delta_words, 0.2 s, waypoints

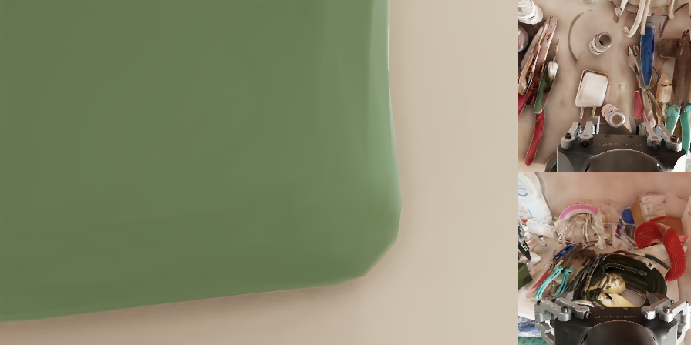R 111 963 592, -76 61 -22, -29 -2 96, 104. L -13 1079 309, 0 97 26, 2 -26 97, 43. Camera 1142, 0 97 24, 100 0 0

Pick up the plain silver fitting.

L down 12 away 3 tipnear 2 open 1
